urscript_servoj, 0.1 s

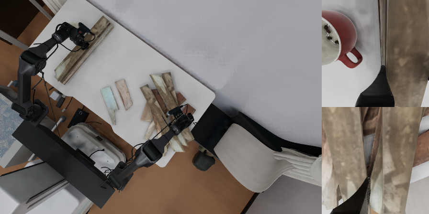R joints -15 138 -98 1 53 -77, 441 -411 98, -1 -1 -100, 90 -44 -1, 99. L joints 8 141 -108 2 59 9, 471 365 108, -1 1 -100, -6 -100 -1, 61. Camera 356 -325 1443, 7 5 -100, 59 -81 0
servoj([-0.2575, 2.4160, -1.7030, 0.0153, 0.9236, -1.3511]) # right
rq_move(2) # right
servoj([0.1420, 2.4645, -1.8786, 0.0362, 1.0382, 0.1511]) # left
rq_move(100) # left

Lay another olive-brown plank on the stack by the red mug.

servoj([-0.2598, 2.4366, -1.7110, 0.0234, 0.9084, -1.3597]) # right
rq_move(37) # right
servoj([0.1441, 2.4766, -1.8765, 0.0368, 1.0226, 0.1448]) # left
rq_move(204) # left
